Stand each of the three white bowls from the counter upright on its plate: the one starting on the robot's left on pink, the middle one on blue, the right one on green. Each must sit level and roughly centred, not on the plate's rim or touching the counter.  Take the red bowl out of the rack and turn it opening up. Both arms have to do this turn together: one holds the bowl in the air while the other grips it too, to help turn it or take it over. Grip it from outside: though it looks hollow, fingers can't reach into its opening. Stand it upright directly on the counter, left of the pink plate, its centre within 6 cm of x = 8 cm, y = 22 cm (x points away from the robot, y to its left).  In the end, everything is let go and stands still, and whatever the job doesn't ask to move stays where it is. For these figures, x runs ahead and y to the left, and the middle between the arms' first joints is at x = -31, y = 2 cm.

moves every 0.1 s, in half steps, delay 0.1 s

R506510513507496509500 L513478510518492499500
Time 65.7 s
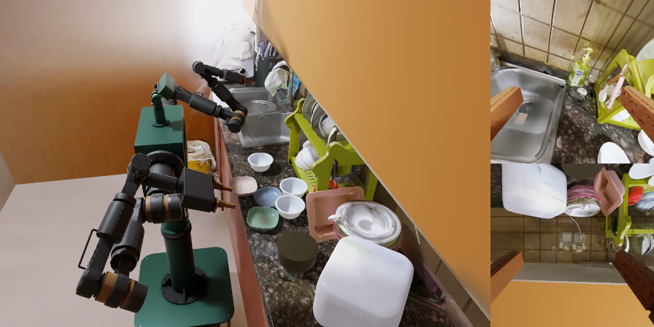C535 R493680465592537512486502599072e421674382 L511679690592535516527471408072e495712663

R514522526512490518500 L524458518535484497500
R525534540518486529492 L540448520555486500490
R531542553523484538492 L554442520570488502490
R536550562524484544489 L561460509574500505487e484562556
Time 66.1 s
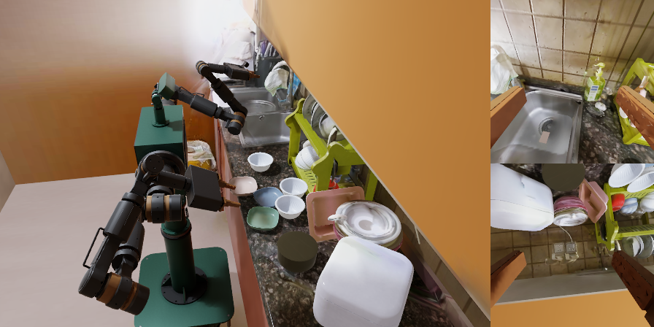C535 R498685473582551527478484596066e424672383 L520666694590521537537506407064e494718671

R539554566523484548492 L565476497574512507491e477564559
R539558568519488547489 L565498485571522510489
R540558570516490545492 L563512481569526514492
R538558572512492542489 L558526474564532515490
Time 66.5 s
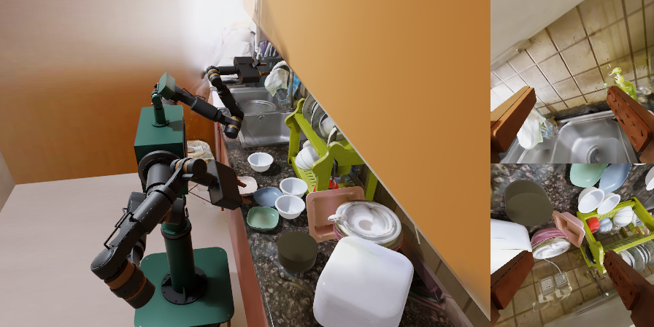C535 R506695489558568545478460589053e435660387 L534662691595506531522557421050e488729686

R538560572510496542492 L553536469564536517492
R536560572506498539489 L547548466564538519490
R536558572503500537492 L542554464562538519493
R534558574501504535491 L536562461560538521493
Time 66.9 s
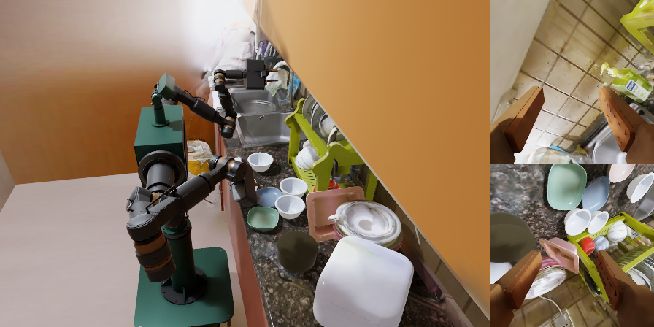C535 R515706504536578550491449586040e454645399 L544670682599509506494590456038e479736703

R534558574499506532493 L532568458560540521495
R534556576498510528500 L523574455560542521500
R534556576496514528500 L517580454557542522500
R534556576494516525500 L507586452557542524500
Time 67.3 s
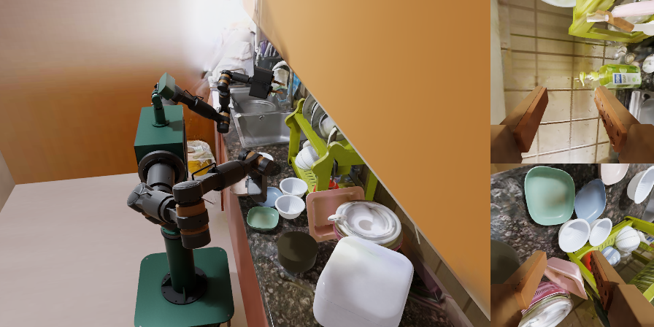C535 R523716520523585548510449585034e475636416 L550686672595528483473596505034e472735717

R534556576495518521500 L499590451557542524500
R531556577493522519500 L487596450555544526500e496468526
R531556577492524517500 L475604446552546530500
R531554577492528513500 L457608445546546535500
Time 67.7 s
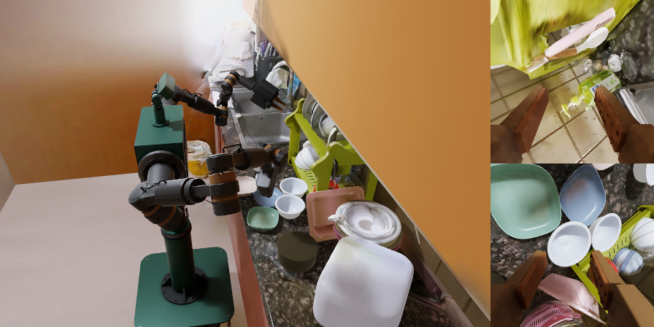C535 R531726536519589541532455583034e490632440 L548707660578555470466577554034e470728724

R529554577492532511500 L443608449541544538500
R529554577491534509500 L430604456532540543500
R531554577491538507500 L419600460526538546500
R528550571493536503500 L412588465516534545500
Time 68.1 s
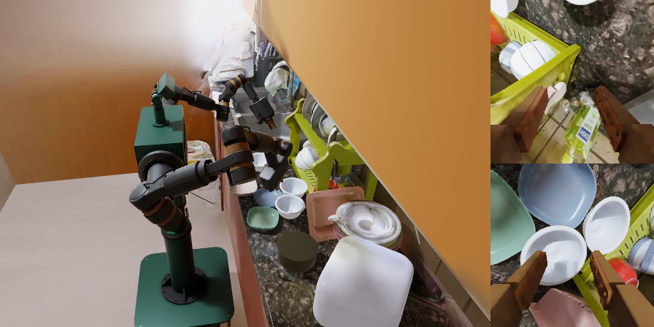C535 R539735552523592532558461571034e496630466 L533730651545583469467549581034e473723723

R523546564494534501500 L407582471510528546500e511520477
R517536549494528501500 L422562481504520539500e505526480
R511528536494520499500 L438544483498514530500
R504518517496508499500 L467524493498506516500
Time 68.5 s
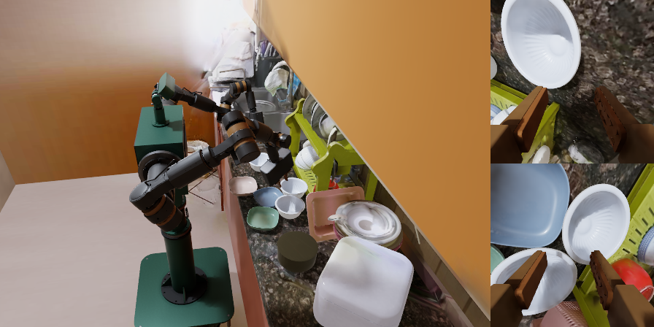C535 R544742563529593523573463557034e496631486 L517743646515593466468537587034e474725720

R497510506 L490508499
R498508500
R496508499
R496506499
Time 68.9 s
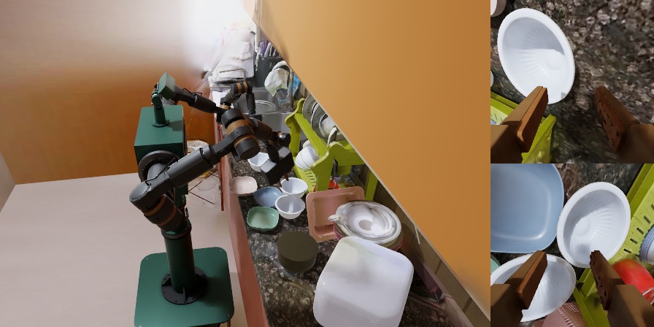C535 R543743564529593522574464557034e496632490 L516744646513593466468536588034e474726720

R496506499
R498504500
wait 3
R498522500 L497518490
R498542502 L497536479
R503554507 L497548477
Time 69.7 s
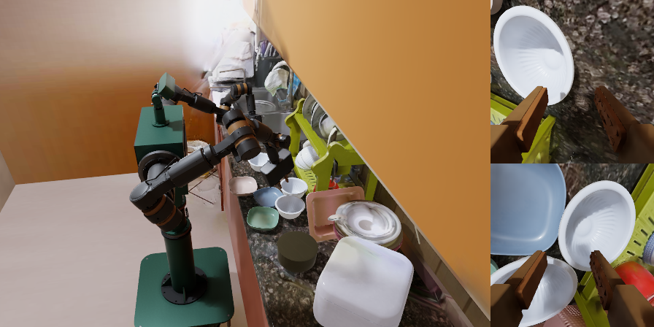C535 R543747564529593522573464558034e497634491 L516748644513593466468536588034e474728719

R508556511 L501552478
R509550509 L501546482
R509542507 L500538484
R505524505500502500467 L501522492500500502466
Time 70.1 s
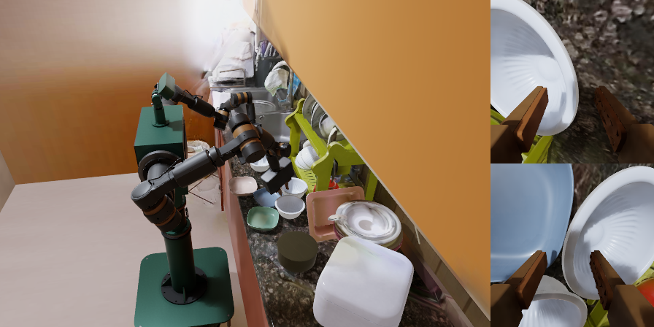C535 R545757566528593522573464558034e501639495 L516757640513593466468536588034e473734717

R502510502500502500467 L501510496500500502466
R502502500500500500476 L500504500500500500476
R500500500500500500487 L500500500500502498487
R500500500500500500493 L500500500500502500493
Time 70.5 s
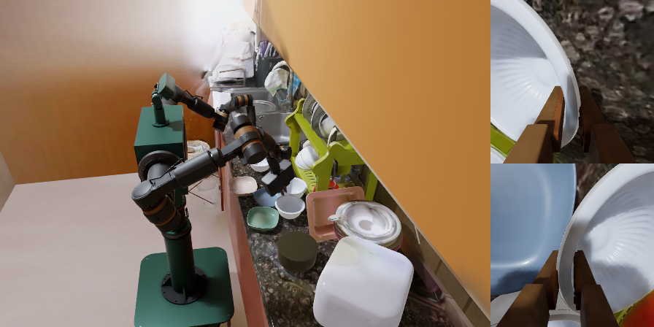C535 R545759566528593522574464557008e501640497 L516758640513593466468536588008e472735717

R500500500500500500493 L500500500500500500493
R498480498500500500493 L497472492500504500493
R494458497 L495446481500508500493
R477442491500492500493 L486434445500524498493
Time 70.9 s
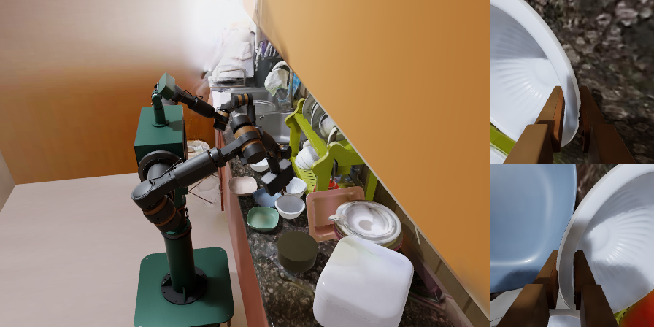C535 R545756566528593522574464557008e500638494 L515753638511593466471536589008e476732713

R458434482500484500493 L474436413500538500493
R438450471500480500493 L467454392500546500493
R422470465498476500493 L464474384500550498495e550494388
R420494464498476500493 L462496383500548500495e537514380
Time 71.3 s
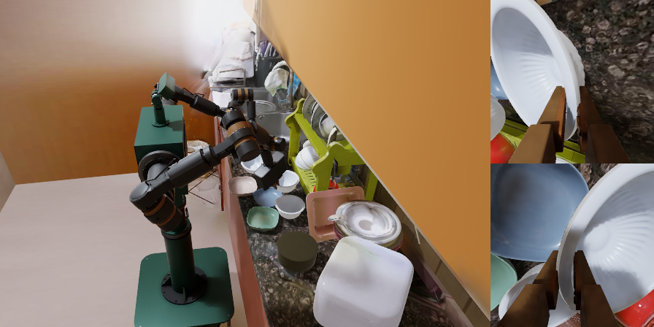C535 R532746560524594524565466568008e495630486 L509744617500594465500535594006e486726699

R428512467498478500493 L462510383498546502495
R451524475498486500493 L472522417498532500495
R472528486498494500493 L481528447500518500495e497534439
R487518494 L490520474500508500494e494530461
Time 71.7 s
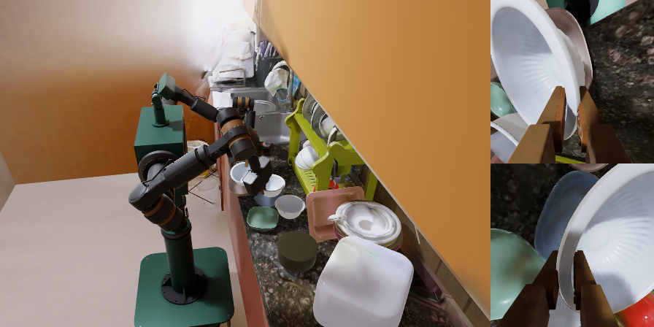C535 R521750555522594526556466575008e493627482 L503748600492594466523535591007e490729682

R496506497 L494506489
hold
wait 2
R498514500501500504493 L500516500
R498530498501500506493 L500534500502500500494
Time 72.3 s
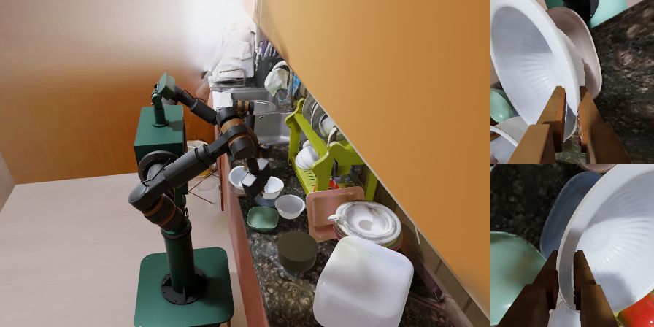C535 R520751555521594526556466575008e493628484 L503750598491593465523536590007e489733678

R500534498 L498538502
R500532500 L498536502e479546481
R498520500500500502517 L500524502500500500518e482544473
R498508500500500502516 L497510495500502502518
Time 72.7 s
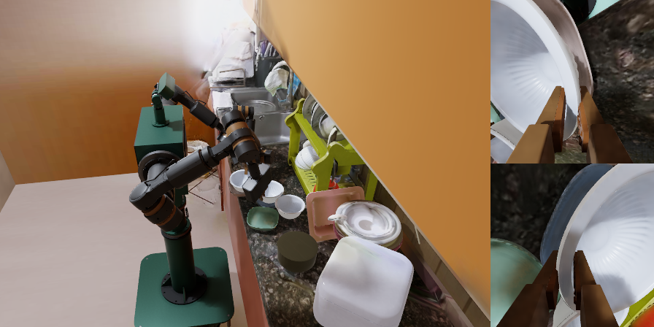C535 R521757555519594526557467575013e496631485 L503756598491594466524535591012e487738677

R500502500500500500511 L498502498500502500512
hold
hold
hold
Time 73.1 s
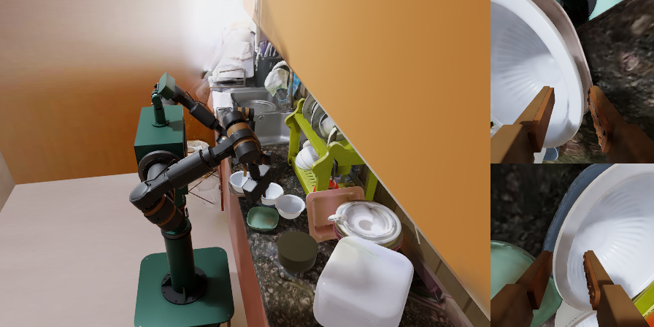C535 R520757555519595526557467575024e496631485 L503757598491594466524535591024e486739676

hold
R500494498 L505472509500496502505
R498488498 L510444516499494504505
R497484495 L540442490496468514515
R497482495 L564452463492442525513e512480455
R497478493 L570464451488436527514e503494450
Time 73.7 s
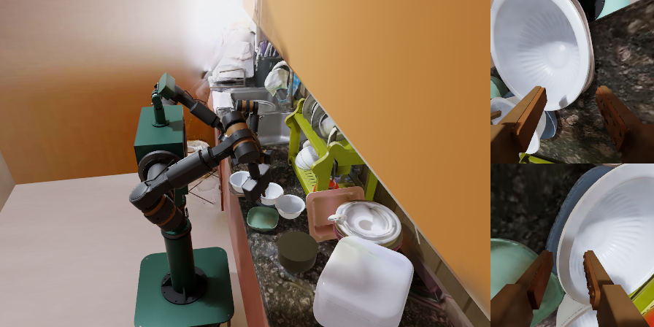C535 R520755554519595526557468575024e496630483 L510747596489592461498539592042e488735672

R497476493 L568474449484434524509
R500474488500504498500 L568482451483432522511
R505474482500508498500 L567484453483432522507
R513482478498514498505 L569486455481432520510
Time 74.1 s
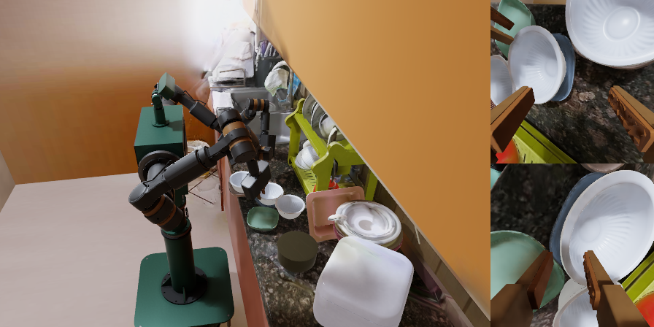C535 R520750552520594526559467574024e493627480 L525742586499585447447544572058e488735664

R520488473499518496505 L571484458479432517507
R522494471501520496500 L568486459478432515510
R524496471501522496500 L568488461476432513507e477532450
R522496471501522496500 L570490466474434512500e471536445
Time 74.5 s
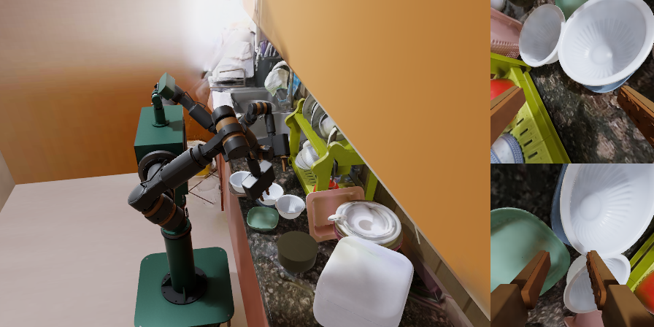C535 R524748545526594522569466564028e488623479 L541738578521576438415545526072e485740656

R522496473501520496500 L570490466472434512500
R520494475500520498500 L569490470468436510500
R518490476500520498500 L569490471466438509500
R515488478500520498500 L568492475464438511500
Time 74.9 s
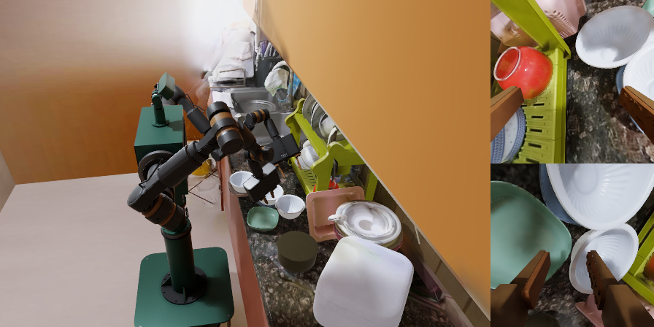C535 R529747540531593519577464553028e485621480 L558735572547563439412538471072e479746645

R513486480502518500500 L570492478462438509500
R510486483502514500500 L571494482458442510500
R508486485502514500500 L571496484454446512500
R507494491502512502500 L564500487460458510500
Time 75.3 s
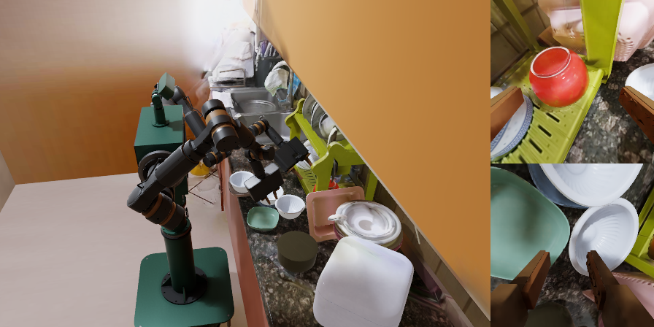C535 R530744537533593516583464543028e482619480 L574733568570549447434516427072e472749633

R507500495502508502500 L554504488467470507500
R507504497 L538506491481484503500
R504508499 L520510491493494503500
R502506500 L509504495
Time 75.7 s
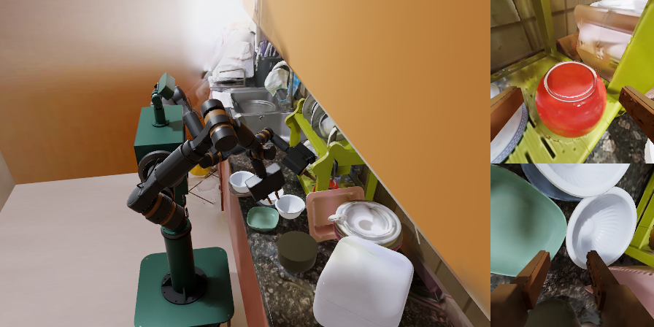C535 R532744536533593515584464539028e482619479 L582735566575544450444501417072e469748626

hold
hold
hold
R508518503 L520504489
R513538506 L538506477
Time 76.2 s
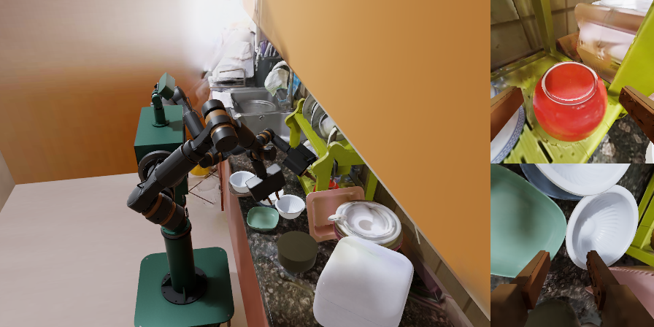C535 R533745536533593516584463539028e484621481 L584735565575543451445501417072e470746626

R515550506 L542508476
R517554507 L542510474
R515546506 L536518477
R511538506 L529522482
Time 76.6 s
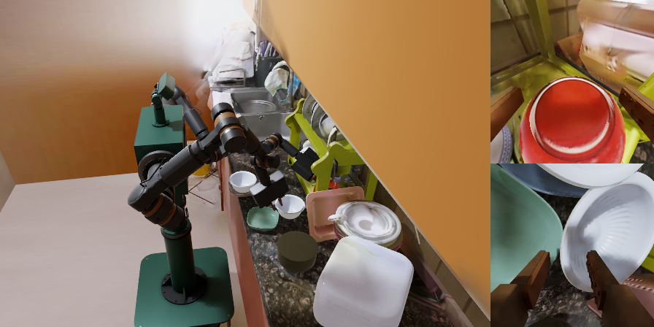C535 R536755538533593515585464539028e489625486 L592738560575543451445501417072e474740625

R506522503500500500472 L516516490500500500481
R502510500500500500472 L507504497500500500481
R502502500500500500481 L502502500500500500487
R500500500500500500493 L500500500500500500495
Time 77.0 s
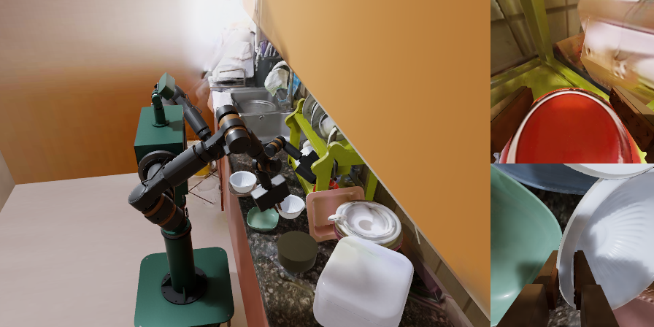C535 R537758538533593515585463539008e491628488 L595739558576543451445501417055e475737625

R500500500500500500493
R500500500500500500493
hold
R492470497 L485502504500502500500
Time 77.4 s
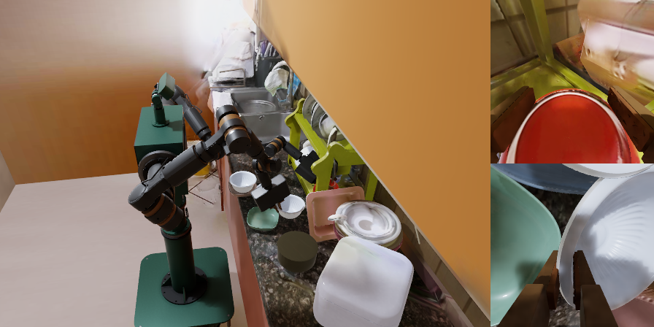C535 R537758538533593515585463539008e490626487 L595739558576543451445501417054e475738625

R485440494 L473502508502504502500
R452430479502498500493 L465506505
R418432464502494500493 L465502503502502502500
R399462455500492500493 L464502499
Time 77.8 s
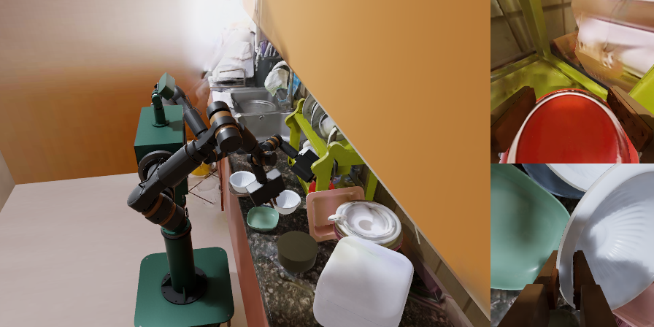C535 R527746533532593516584464540008e482620481 L588739559574544449443501418053e472742625

R392492452500492502493 L464502497500504502500
R419518462 L466504495
R449530476 L468502495
R478520487 L480502497
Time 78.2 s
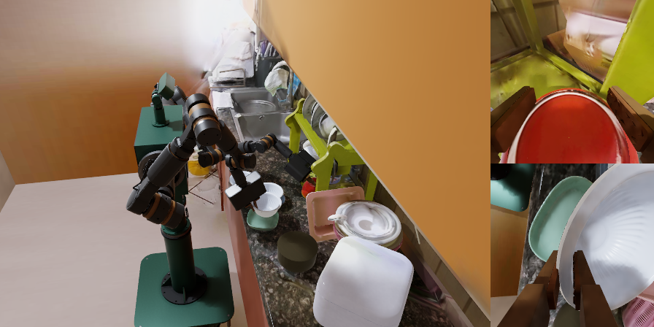C535 R510748526530594518583465543008e472613477 L581739559573545448442501419053e469746624

R495506495 L494502499
hold
hold
hold
R500518500 L500498500500500500520
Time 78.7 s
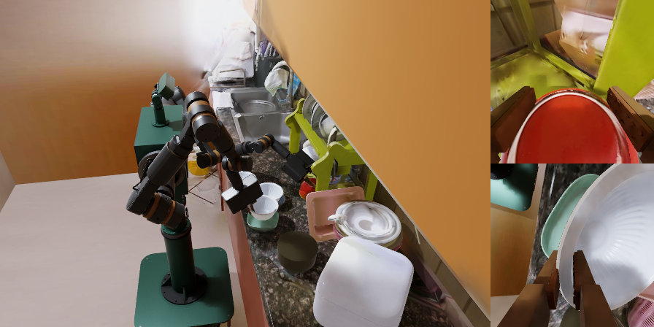C535 R509749526530594517583465544008e471614481 L580739558573545448442501419053e467747623

R502534502 L498492500500500500520
R500538498 L500494500500500500512
R498538498
R498524498500498500517
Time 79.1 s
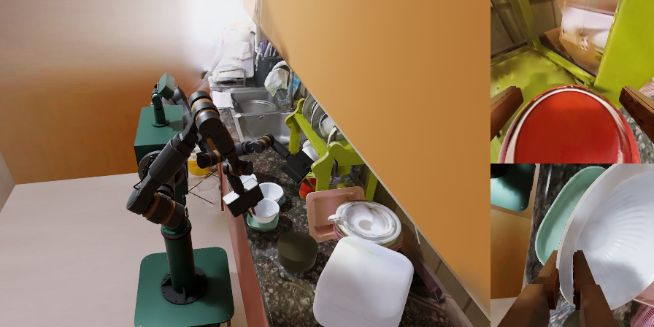C535 R510756526531593518583464543008e473616487 L580739559572546448442501419072e467747623

R498510498500498500517
R500502500500500500511
hold
hold
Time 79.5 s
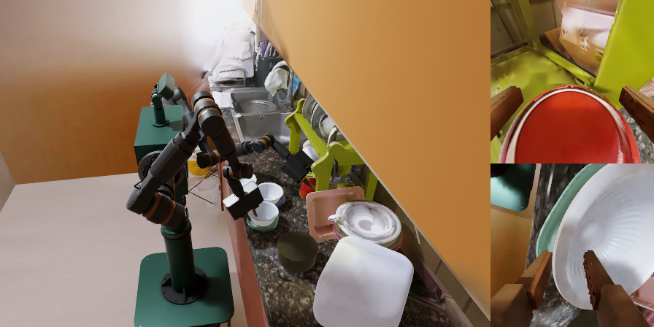C535 R510757526531593518582464544024e471615489 L580739559572546448442501419072e468747624

hold
R497468495501500496506 L487482508502500500500
R493438491499500494506 L473464518504502501500
R548428507500496470519 L445458543516512504500
R602430521502492446516 L420464563527522508500
R624446524501486437521 L414464577527530508500
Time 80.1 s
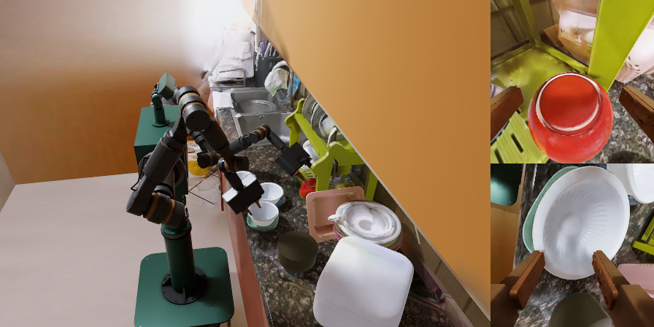C535 R519744527549585520572448546046e461616497 L568733567565555448435507425072e470746626

R630460527503480436513 L413470583525534510500
R625476530509472441518 L418470591517536510500
R618488533514466445512 L420466592510538512500
R606508537527460455507 L426462596501538508500
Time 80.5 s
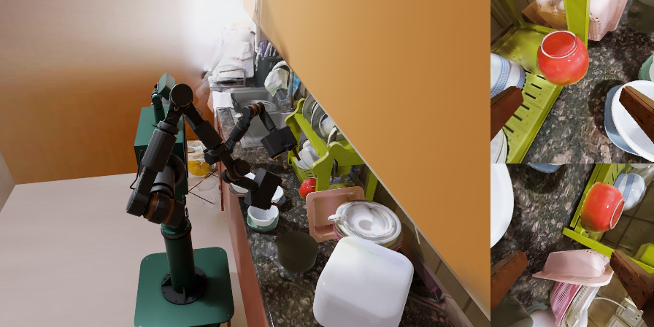C535 R546735536576551540530418548071e460633526 L549727585544568441415509447072e476744635

R595524544535454465500 L429460597493540507500
R569544540547458481500 L436460596485538506500
R545556541558460492500 L442456593479538503500
R522552529548472501500 L458464571480528499500
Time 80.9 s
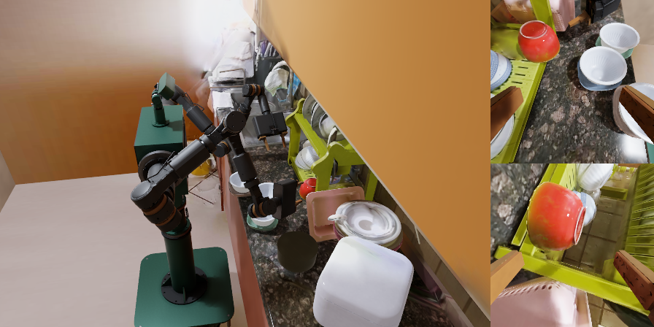C535 R562740547563516576500402520072e494656522 L534719605519563425403500475072e481740644

R507546519536484505500 L473472551482518497500
R503528519521490505500 L484486526486512498500
R505522511510496503500 L494492513490506499500
R501510506 L497498506
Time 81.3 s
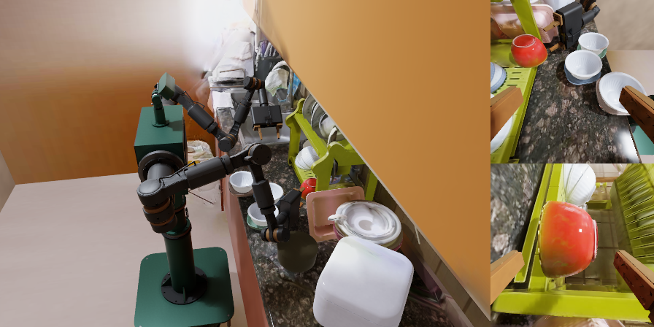C535 R563748551556504583502400504072e509671513 L530715612512554417401500485072e483739649

hold
hold
hold
R504500513500502500500
R510500526500504500500
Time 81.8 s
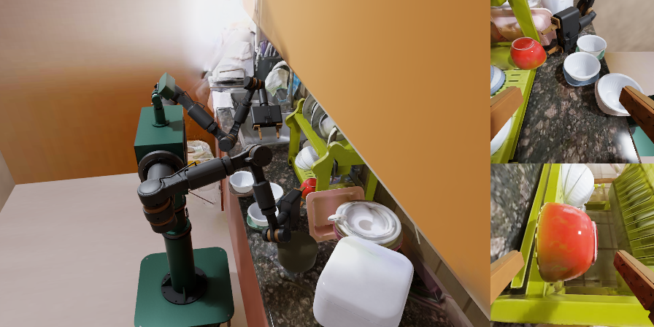C535 R564748551556503583502400503072e509672513 L530715612512554416401500485072e483739649

R519498537
R526498542
R525496540
R523496538
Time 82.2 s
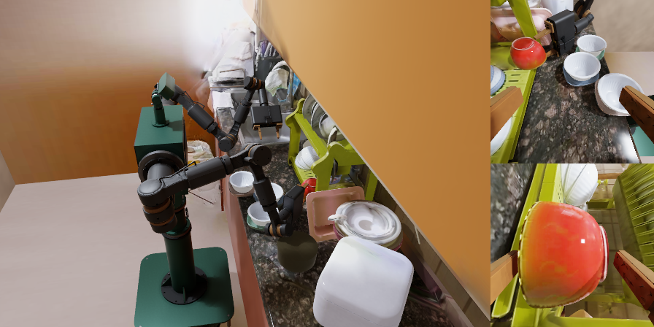C535 R568748559557504582502400503072e508672514 L530715612512554416401500485072e483739649

R515496522500500500472
R505496509500500500472
R500498502500500500480
R500500500500500500480
